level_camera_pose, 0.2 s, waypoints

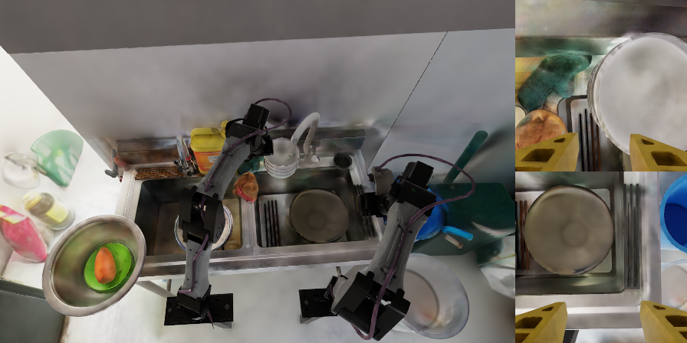R 323 753 349, -3 91 41, 100 1 5, 50. L 0 778 577, 23 87 45, 97 -25 -1, 32. Camera 1140, -2 85 53, 100 2 0
R581688337497591541600501505050 L500695394523587545597475499032

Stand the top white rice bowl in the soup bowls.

R581688337496592540600502506050 L501704399515588546598482502031
